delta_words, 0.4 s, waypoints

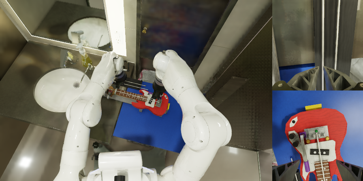R 138 871 415, 0 100 0, -42 0 -91, 46. L -66 1020 568, 15 98 15, 25 -19 95, 10. Camera 1083, 1 90 44, 100 -1 0

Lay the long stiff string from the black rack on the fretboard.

R open 1 L right 2 down 4 away 5 tipaway 1 tipright 1 open 1
